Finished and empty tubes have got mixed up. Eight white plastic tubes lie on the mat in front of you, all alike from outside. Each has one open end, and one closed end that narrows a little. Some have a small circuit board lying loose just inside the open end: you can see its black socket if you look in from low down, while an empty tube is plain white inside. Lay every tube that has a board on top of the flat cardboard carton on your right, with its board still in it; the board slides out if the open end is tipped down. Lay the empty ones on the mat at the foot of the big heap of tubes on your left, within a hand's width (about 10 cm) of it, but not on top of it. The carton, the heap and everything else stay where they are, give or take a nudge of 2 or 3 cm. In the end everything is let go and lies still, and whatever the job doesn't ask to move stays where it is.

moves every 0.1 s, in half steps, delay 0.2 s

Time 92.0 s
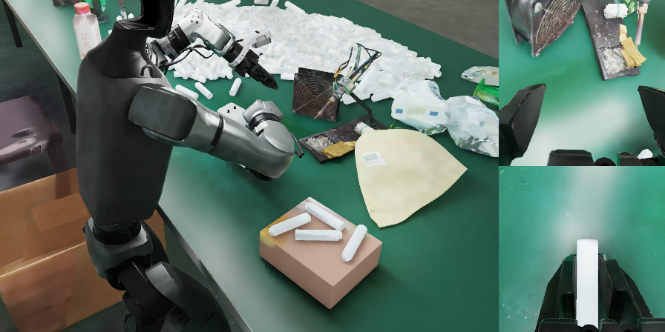C538 R487673473457582537568502573017e507624411 L512645507575566493521467408080e440625505

R496502504501498498514
R495502502
R495502502
R494500504
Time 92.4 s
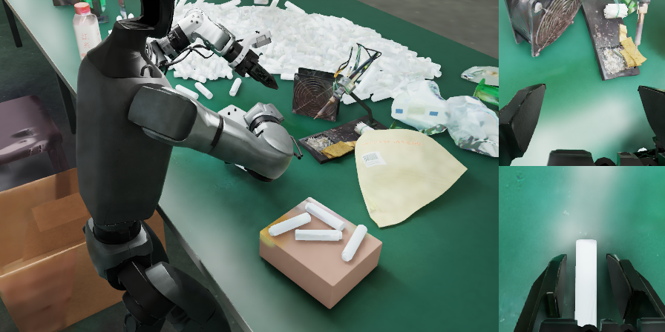C538 R488674473457582538568502573035e507625412 L512645507575566493521467408080e440625505

hold
hold
hold
R500486500
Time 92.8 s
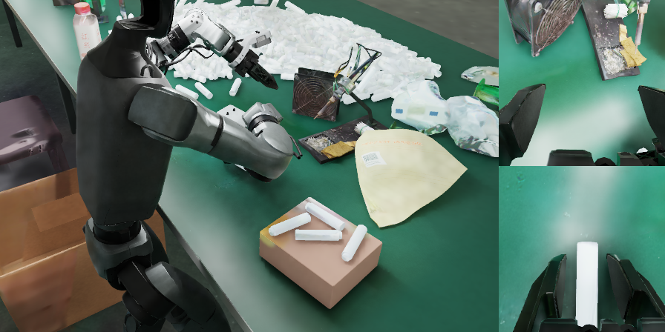C538 R487674473457582538568502574035e507625412 L512645507575566493521467408080e440625505

R500470500
R499444502
R499426502
R525440486498508499500 L493506487503510504461
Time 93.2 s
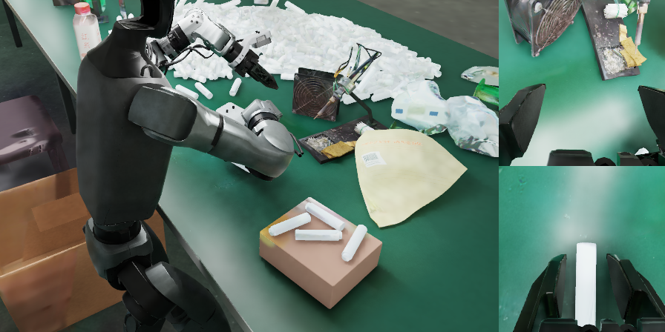C538 R487671473458583538567501574035e507624412 L512645507575566493521467408080e440625505

R549462469495518497500 L488510474504520504461
R564478463495524497500 L483514467508526506475
R564484463495524497500e506492461 L482516469511526505494
R566488462493524496500 L481518466510526507500
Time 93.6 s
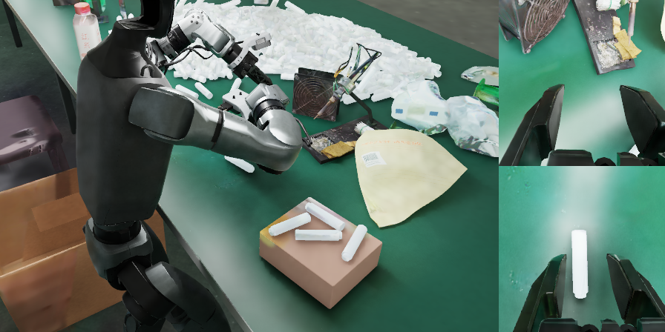C538 R493663470463584539572500569035e510619409 L511646504573567488514468407045e440625506

R570488463494524495500 L480520468510526507500
R574488463494526495500 L480520468513526506500
R573492461494526495500 L480522468513526504500
R573494461494526495500 L480522468511526505500e487486507
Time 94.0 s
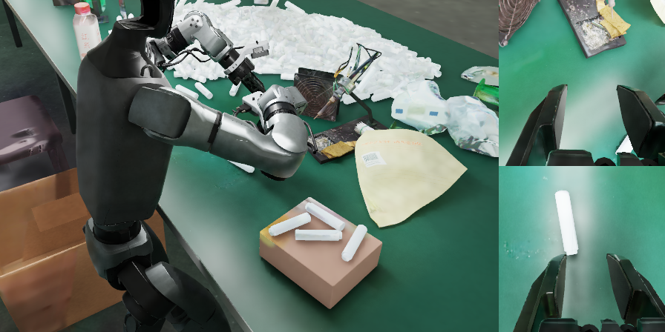C538 R505661463470587540581501558035e511617402 L508649497568570479499472404042e439625506

R567494464493524496500 L479526462513530506500e487484509
R564496467493522496500 L477528453515536505500
R552496472495518497500 L479528445517540502500
R543496481497514496500 L476528450518540500500
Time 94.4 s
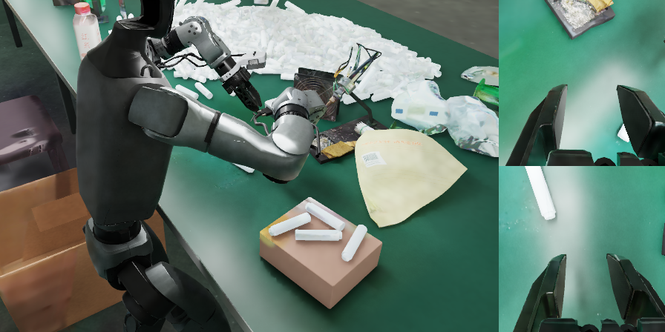C538 R516661456478590539589502546035e512614397 L504653491561574472483478404042e437623507

R534494486497512496500 L477530453518538500500
R535496484497512496500 L476534454517536502500
R535496484497512496500 L480528463515530501500
R535496484497510496500 L486522470512524499500
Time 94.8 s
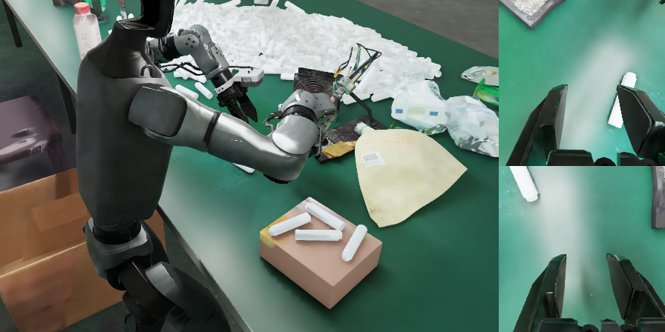C538 R522661453482591538592502539035e512613396 L499658481552578465460486409042e436623507

R535496484497510496500 L491516478508518497500
R535498484497510496500 L493514479508516497500
R533500483496512498500 L493516479507516499500
R533500483496512498500 L491516478507516499500
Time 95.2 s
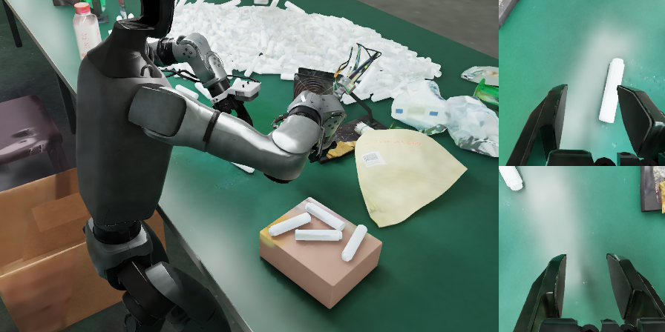C538 R527661450485592537594502534035e512612395 L496662475547580463447492416042e437624507

R527498487499508497500 L494514481508516497500
R517496493 L496510485506514496500
R511494496 L497510487506510496500
R509496496 L501504494504506497500
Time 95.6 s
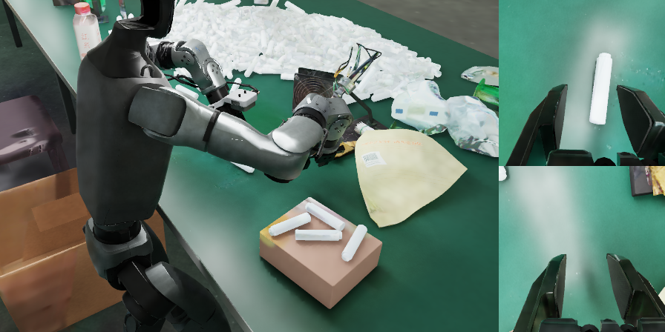C538 R530662448487592536596502530035e512612395 L494665471543581461439494421042e437625506

R509496496 L501504494504506497500
R509496496 L501508494504506497500
R505496498 L500508491504508497500
R503498499 L500508491504508497500
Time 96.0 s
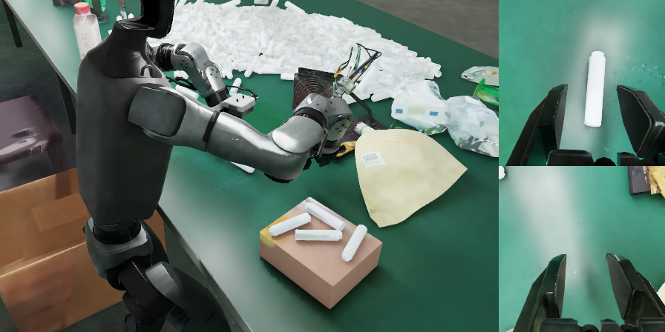C538 R531662448488592536596501529035e512612395 L493666469542582461436496423042e437625506

L500504496504506497500
hold
L504498500
L505498503
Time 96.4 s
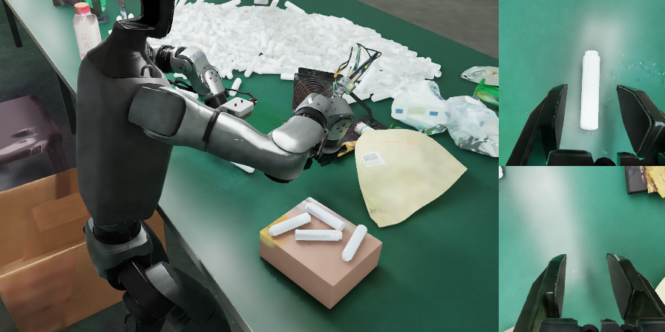C538 R531661448488592537596501529035e512612395 L492667468540582460433497426042e438625506

L505498503
L504498502
hold
hold
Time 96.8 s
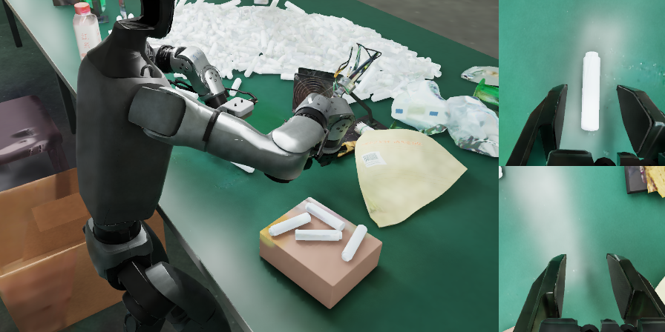C538 R531661448488592537596501529035e512612395 L493667468541582460432498426042e438625506

hold
L502516496
L504530493500502500500
L503538495
L498540499
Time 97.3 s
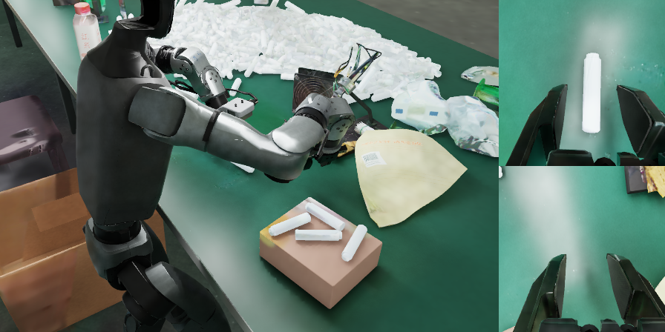C538 R531661448488592536596501529035e512612395 L493668468541582460432499427042e438626505

L498530499
L498522499
L498512499499500502467
L496508500499500502467
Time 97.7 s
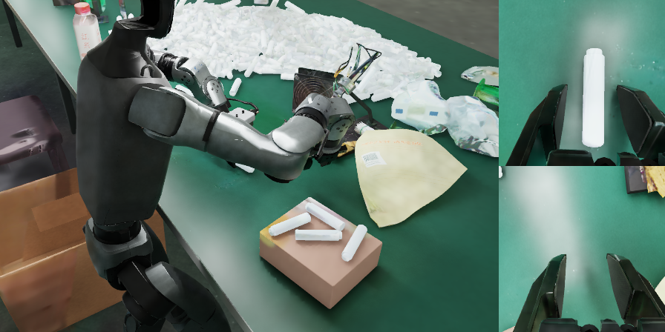C538 R531661448488592536596501529035e512612395 L494673467541582460432499427042e438628504

L496504500499500502481
L497504501499500502493
L496504500501498503493
L497504501501498503493
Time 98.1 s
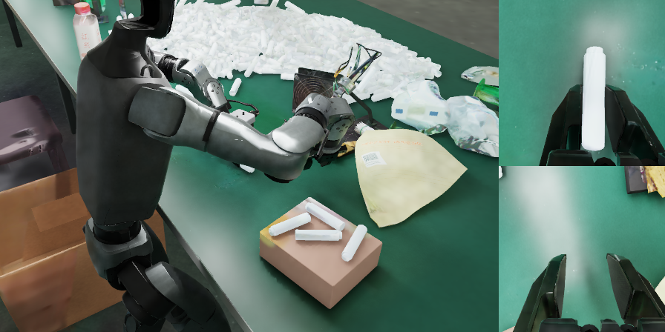C538 R531661448488592537596501529035e512612395 L494674467541582460431499427017e438628504

L496490500
L497474501
L498450499
L503432499
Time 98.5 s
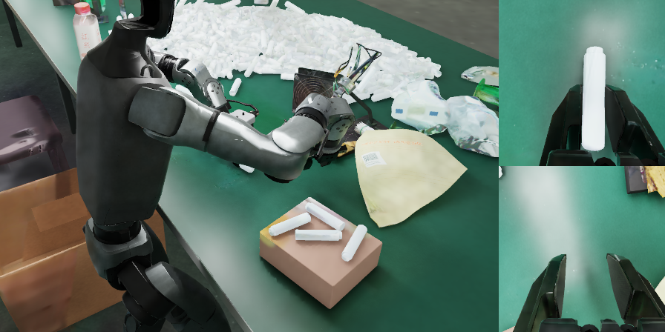C538 R531661448488592536596501529035e512612395 L493674467540583460432498427017e438628504

L500452500
L498476499
L499492502
L502494501
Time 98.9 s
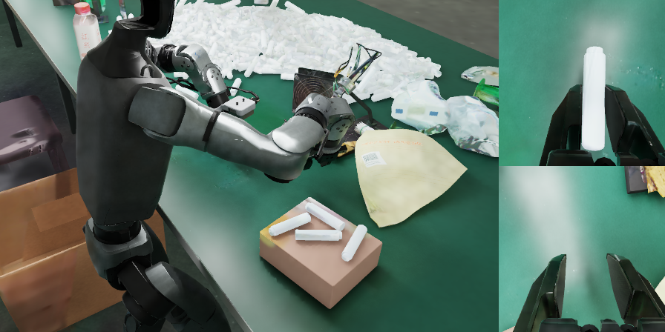C538 R531661448488592536596501529035e512612395 L493666467540583460432498427017e440625505

L502494501
L502494501
L502496501
hold
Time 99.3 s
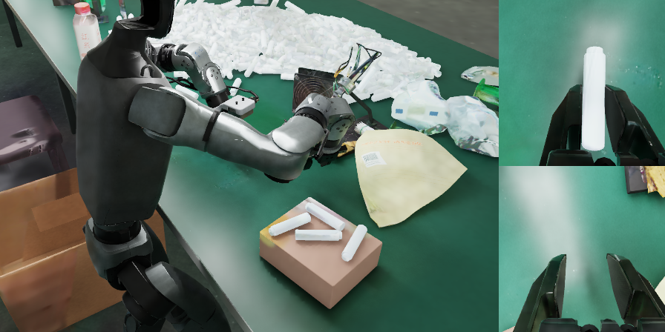C538 R531661448488592536596501529035e512612395 L493665467540583460432498427017e439625506

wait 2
L498496521501486498490
L495492545501472498490
L490492560498460499490
L490490564497458501490
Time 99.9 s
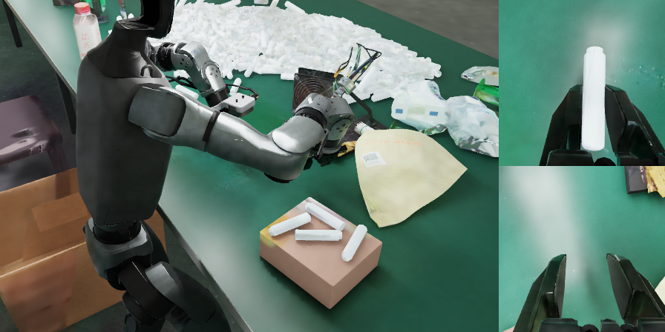C538 R531661448488592536596501529035e512612395 L493665470543583463435499424017e438625506

L491492567498456499490
L492494570498454499490
L490496569498452499490
L491494572498454499490
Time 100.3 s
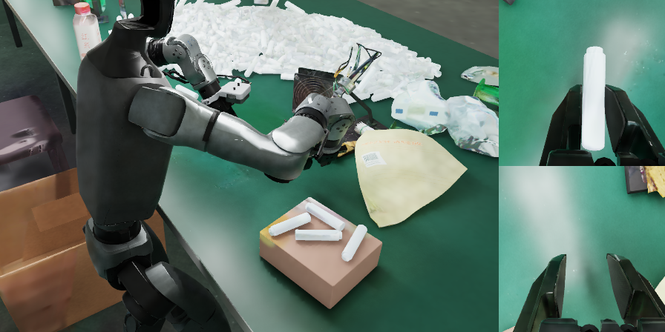C538 R531661448488592536596501529035e512612395 L491663481551583475457499410017e431624507

L491496572497454501490
L490496573498452499490
L489498571497452501490
L488498572498452499490
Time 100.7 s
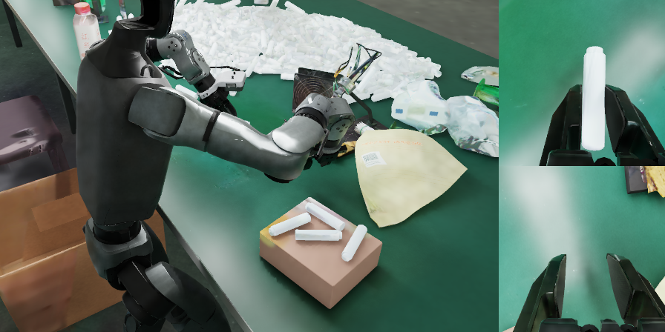C538 R531661448488592536596501529035e512612395 L489663494555583491484500401017e425624506

L490500573498452499490
L487502574498452499490
L486500576497452501490
L485502575497452501490
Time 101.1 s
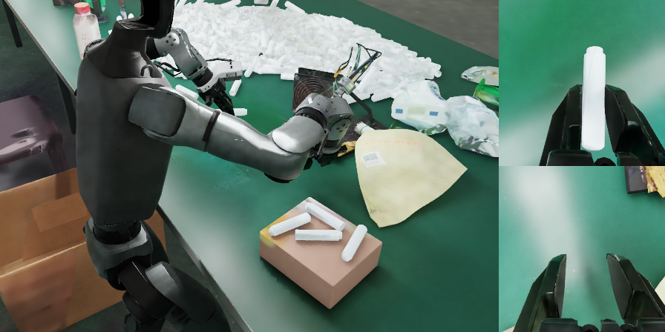C538 R531661448488592536596501529035e512612395 L488663506556582507512500401017e422624506

L483504574497450501490
L483504574497450501490
L484506572497450501490
L484506572497452501490
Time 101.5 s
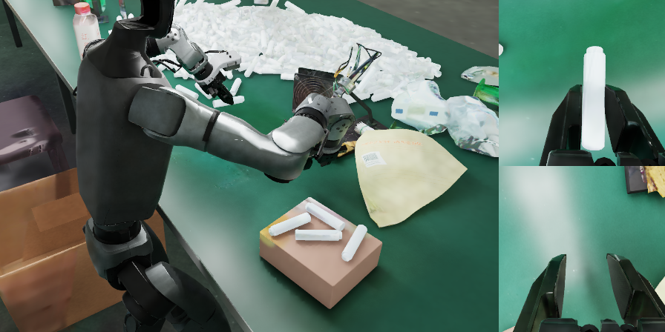C538 R531661448488592536596501529035e512612395 L486662519552582522540500408017e422624506

L486504573498452499490e521522495
L483504574498452499490e526524493
L480506575499452502490
L475504581503450504490
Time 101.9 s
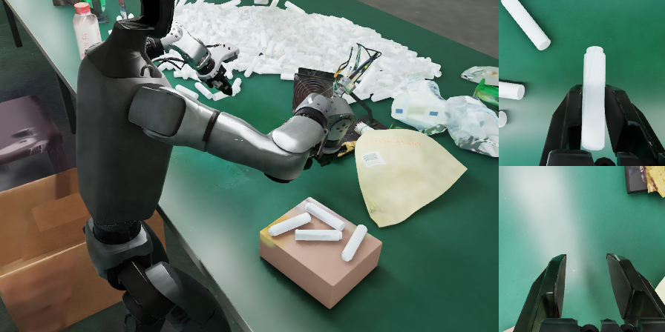C538 R531661448488592536596501529035e512612395 L484663531544583535564498423017e424626506

L478506576501450503490
L478508574501452503490
L478510574500452504490
L477516573500452504490e548492502
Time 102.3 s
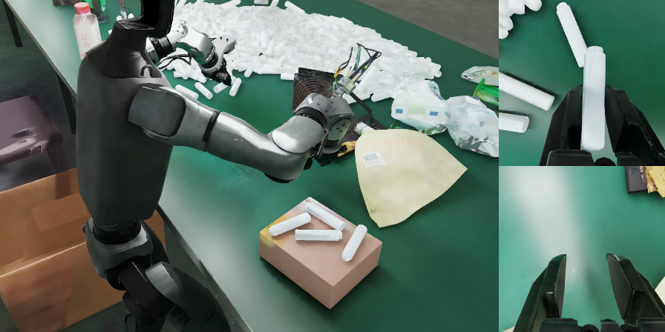C538 R531661448488592536596501529035e512612395 L482663544533582546583498444017e430627505

L476528566499456506490
L476536562499458506490
L478540545502472505490
L482550522502486505490
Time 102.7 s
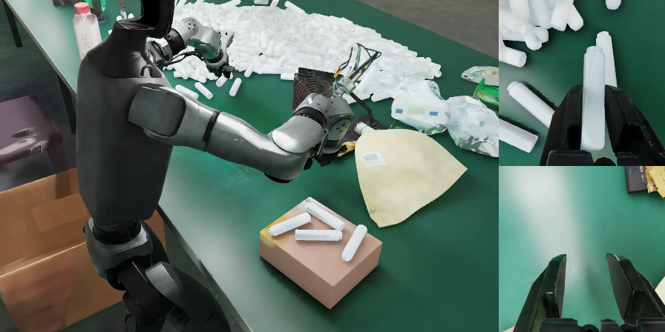C538 R531661448488592536596501529035e512612395 L481664556519583553595498469017e438626506

L487544509502496505490
L494536504
L495528502
L499522502
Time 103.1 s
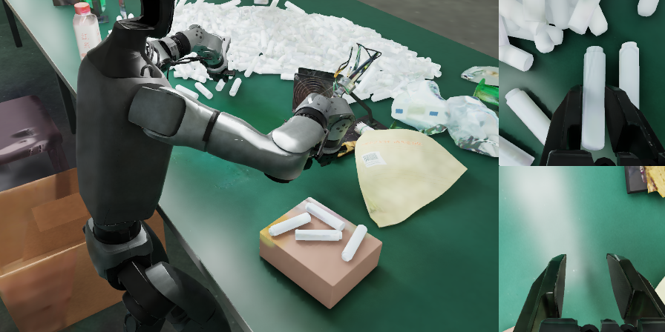C538 R531661448488592536596501529035e512612395 L478671560513583554598499479017e442625505

L499512502503502504514
L499506502503502504514
L500502500503502504510
hold
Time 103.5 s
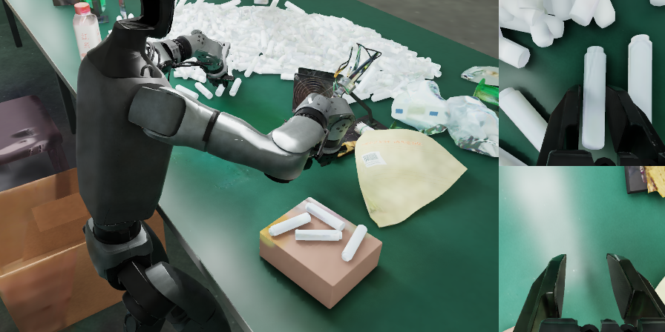C538 R531661448488592536596501529035e512612395 L478674560512583554598499479024e443625505

hold
hold
hold
hold
L500486500
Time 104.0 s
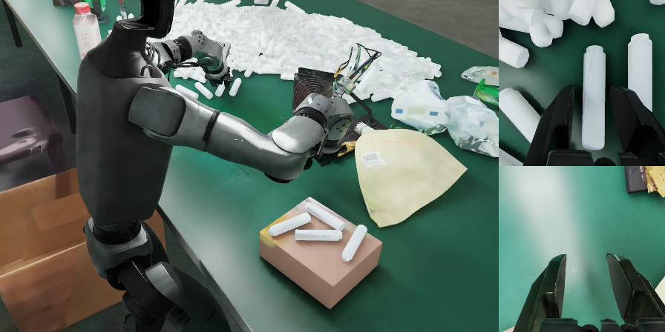C538 R531661448488592536596501529035e512612395 L478675560512583554598500479029e443625505

L500472500
L498446499
L497428501
L501412498499500497540
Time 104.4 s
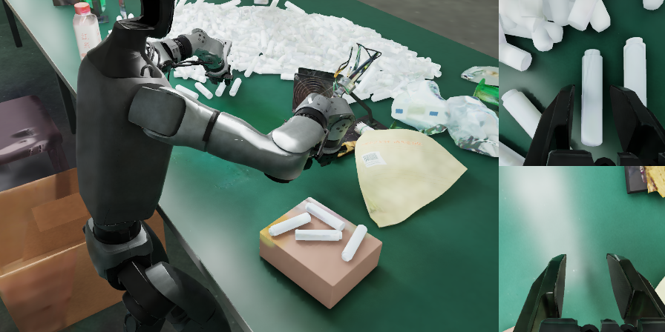C538 R531661448488592536596501529035e512612395 L478672560511583555598502478029e442625505

L506402496497502496540
L504434497497502496537
L501470498496502498518
L499496497498500499507
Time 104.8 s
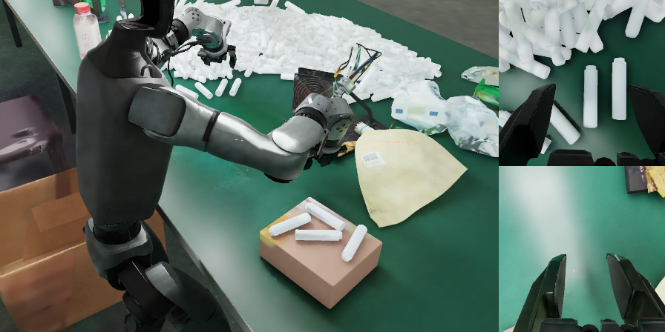C538 R531661448488592536596501529035e512612395 L478657561511582556598502478068e441621507

L498496499
L497496501
hold
hold
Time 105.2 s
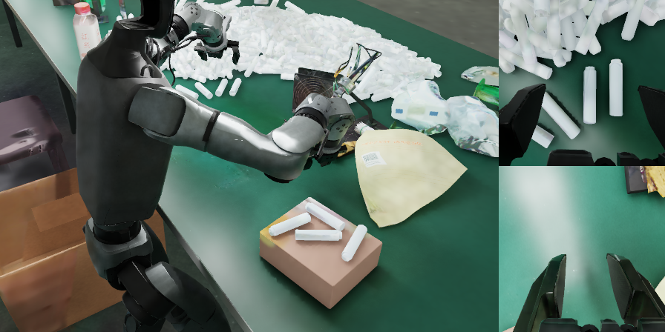C538 R531661448488592536596501529035e512612395 L478655560511583555597502478080e442619507

hold
hold
hold
hold
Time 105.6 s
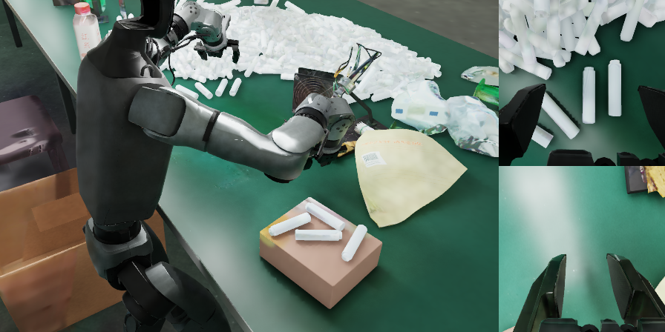C538 R531661448488592536596501529035e512612395 L478655560511583555598501478080e441619508

hold
hold
hold
hold
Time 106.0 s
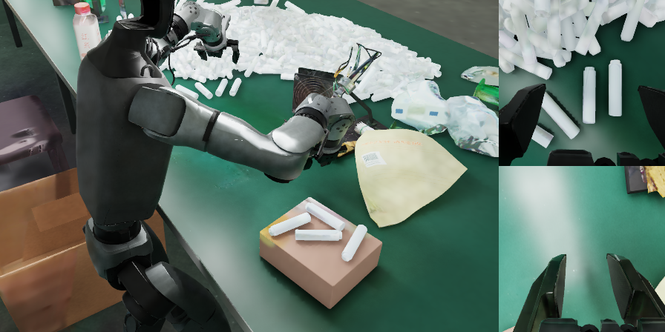C538 R531661448488592536596501529035e512612395 L478655560511583555598501478080e441619508

hold
hold
hold
hold
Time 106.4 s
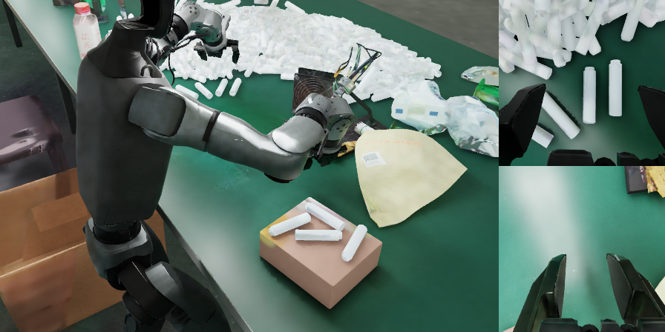C538 R531661448488592536596501529035e512612395 L478655560511583555598501478080e441619508

hold
hold
hold
hold
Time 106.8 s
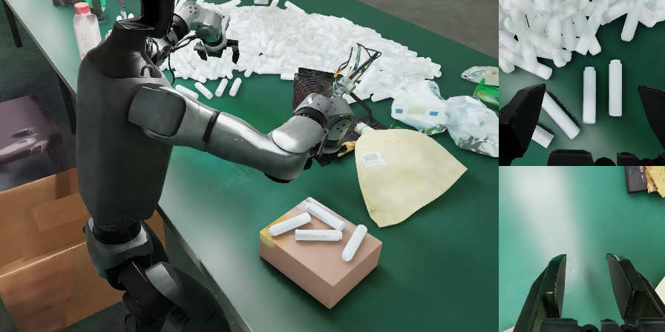C538 R531661448488592536596501529035e512612395 L478655560511583555598501478080e441619508

done
